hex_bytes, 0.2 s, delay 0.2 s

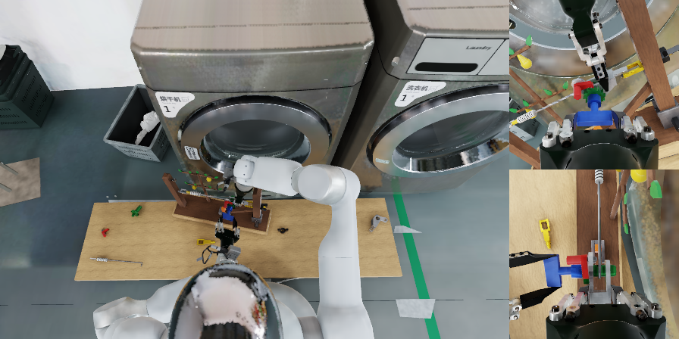R -95 1174 472, -19 98 1, 20 3 98, 30. L -133 1174 407, -6 43 90, 87 46 -16, 52. Camera 1491, -2 88 47, 100 2 0

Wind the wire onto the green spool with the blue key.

801804800800800800FFF8027FB8037707FB716E2D
